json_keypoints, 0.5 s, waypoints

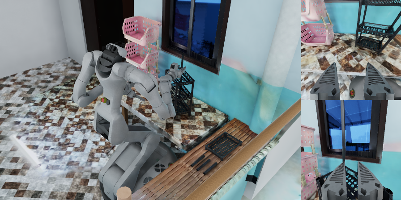R 567 46 443, 96 27 -7, 27 -96 0, 49. L 256 251 189, 71 0 -70, 0 -100 0, 119. Base. Camera -1032 -1166 1469, 59 58 -56, 70 -71 0
{"right": {"points": [451.6, 13.4, 452.0, 557.6, 78.8, 443.4, 576.2, 12.4, 443.3]}, "left": {"points": [170.6, 251.3, 273.3, 255.8, 181.9, 189.0, 256.1, 320.5, 189.0]}, "base": [0.0, 0.0, 0.000]}

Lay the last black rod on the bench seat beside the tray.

{"right": {"points": [520.4, 85.3, 443.2, 624.4, 154.4, 435.4, 645.2, 87.5, 435.8]}, "left": {"points": [170.3, 251.3, 273.1, 255.6, 181.9, 188.8, 255.8, 320.5, 188.8]}, "base": [0.0, 0.0, 0.001]}
